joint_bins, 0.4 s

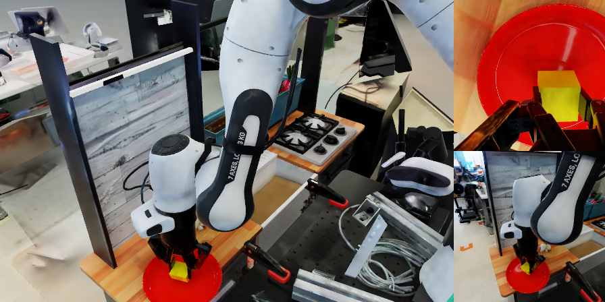R joints 7 51 11 -118 -35 166 -67, 493 204 43, 0 1 -100, -91 -42 -1, 41. Camera 44 567 752, 54 -63 -56, -76 -65 0

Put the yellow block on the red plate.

130 134 126 132 127 130 129 1
